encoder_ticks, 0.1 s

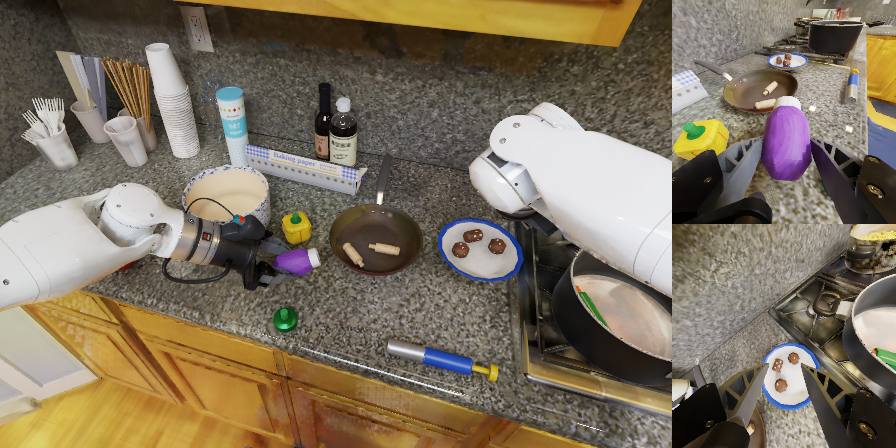R joints 39 -61 -35 -83 177 -9 -65, 636 -220 205, 62 -26 -74, -66 -69 -31, 38. L joints -23 -26 41 -86 -74 5 -46, 517 169 72, 31 -75 -59, -92 -39 0, 50. Camera 87 -15 668, 68 15 -72, 21 -98 0
2492,1351,1645,1101,4066,1942,1312,38,1787,1755,2511,1067,1201,2110,1528,50

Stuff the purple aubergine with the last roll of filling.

2405,1262,1686,1201,4068,1875,1270,37,1837,1730,2499,1084,1173,2009,1506,8
